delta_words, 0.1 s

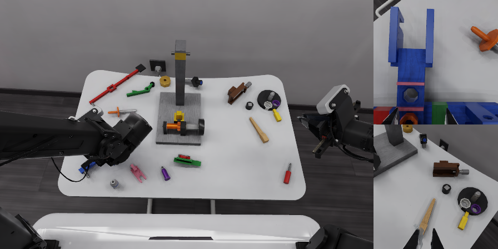R 309 510 302, -55 54 64, 71 -9 70, 9. L -208 634 289, -39 79 47, 72 -6 69, 41. Camera 700, 3 88 48, 100 -3 0

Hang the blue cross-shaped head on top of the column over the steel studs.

L left 9 down 6 near 9 tipnear 2 cw 1 tipleft 3 open 1
